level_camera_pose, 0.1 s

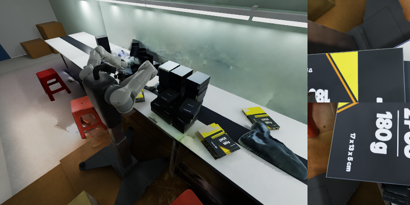R -316 893 1024, -24 86 44, 88 0 47, 80. L -374 881 1209, -12 84 -53, -32 47 82, 80. Camera 974, -1 67 74, 100 1 0
R421723506476586544588500547080 L406720552488584447468547582080

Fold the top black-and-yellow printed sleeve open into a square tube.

R421723506476586544588500547076
